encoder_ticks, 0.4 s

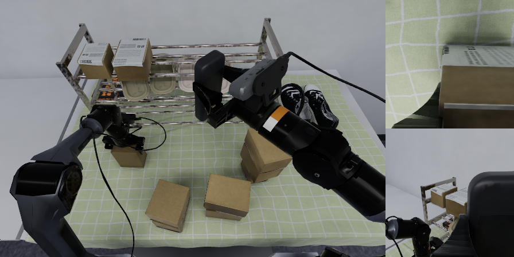R joints 43 70 -74 3 6 -3, 297 -19 484, 73 69 1, 69 -73 0, 62. L joints -6 111 -81 0 62 0, 381 270 70, 1 -1 -100, -7 -100 0, 87. Camera -5 7 749, 58 3 -82, 0 -100 -3
2539,2845,1209,2082,2120,2019,62,1982,3307,1130,2044,2755,2043,87

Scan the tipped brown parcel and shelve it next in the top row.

2539,2845,1209,2082,2120,2019,21,1982,3278,1147,2043,2742,2045,69
